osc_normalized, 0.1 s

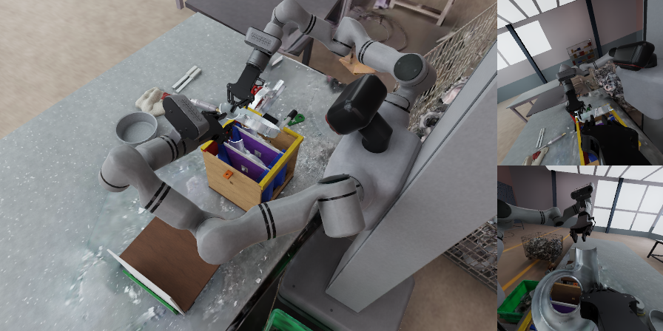R 392 55 369, -1 88 -48, 99 8 11, 4. L 331 164 455, -4 -91 -42, -92 19 -34, 25. Camera -27 595 1090, 31 -46 -83, -83 -56 0

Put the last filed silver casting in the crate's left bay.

[-0.002, 0.017, 0.006, 0.004, -0.001, 0.003, 1.00, 0.000, 0.000, 0.000, 0.000, 0.000, 0.000, 0.22]
